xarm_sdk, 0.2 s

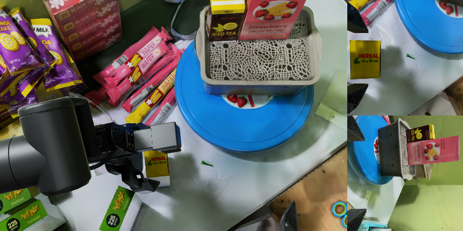R 367 -223 208, 95 14 -28, 14 -99 -2, 108. L 387 104 105, 11 -35 -93, -96 -28 -1, 87. Camera 218 28 997, 30 6 -95, 19 -98 0
right.set_servo_cartesian([366.6, -222.6, 207.8, -176.5, -73.9, 4.7])
right.set_gripper_position(850)
left.set_servo_cartesian([387.0, 103.7, 105.3, -179.6, -21.8, -73.7])
left.set_gripper_position(688)

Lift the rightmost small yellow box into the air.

left.set_servo_cartesian([386.2, 100.9, 99.2, -179.7, -21.8, -73.7])
left.set_gripper_position(690)
